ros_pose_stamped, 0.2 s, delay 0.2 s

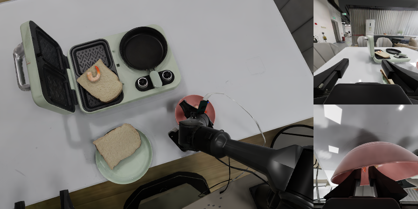R 294 -183 34, 31 -42 -85, 90 42 12, 15. L 183 287 186, 100 -4 -5, -4 -100 -2, 84. Camera 175 12 763, 26 -8 -96, -29 -96 1
right_pose: {position: {x: 0.2943, y: -0.1826, z: 0.0343}, orientation: {x: 0.532, y: 0.801, z: -0.095, w: 0.256}}
right_gripper: {position: 0.0154}
left_pose: {position: {x: 0.1827, y: 0.2871, z: 0.1864}, orientation: {x: 0.724, y: -0.021, z: 0.689, w: 0.008}}
left_gripper: {position: 0.0842}

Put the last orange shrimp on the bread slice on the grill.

right_pose: {position: {x: 0.2967, y: -0.1825, z: 0.0324}, orientation: {x: 0.534, y: 0.801, z: -0.089, w: 0.254}}
right_gripper: {position: 0.0144}
left_pose: {position: {x: 0.1827, y: 0.2870, z: 0.1866}, orientation: {x: 0.724, y: -0.021, z: 0.690, w: 0.008}}
